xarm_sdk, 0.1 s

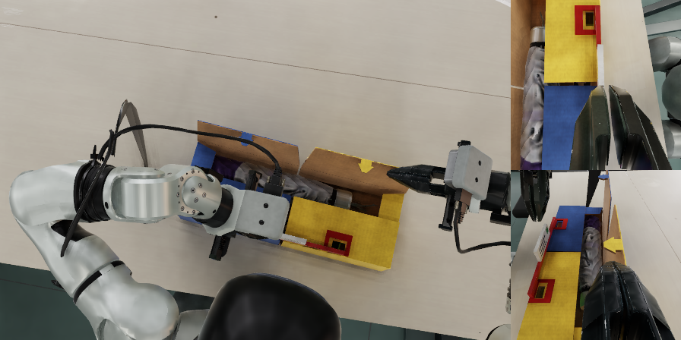R 286 -96 182, -6 93 -35, 100 7 1, 0. L 170 37 134, 4 -65 -76, -100 -7 1, 4. Camera 77 26 922, 21 7 -98, 33 -95 0
right.set_servo_cartesian([285.8, -95.9, 182.4, 178.9, -69.6, 95.1])
right.set_gripper_position(0)
left.set_servo_cartesian([170.2, 36.5, 134.0, 179.2, -41.0, -85.5])
left.set_gripper_position(41)

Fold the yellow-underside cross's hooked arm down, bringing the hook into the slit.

right.set_servo_cartesian([307.6, -84.4, 183.0, 179.9, -66.7, 87.9])
left.set_servo_cartesian([195.4, 52.7, 161.8, 180.6, -44.8, -83.5])
left.set_gripper_position(0)
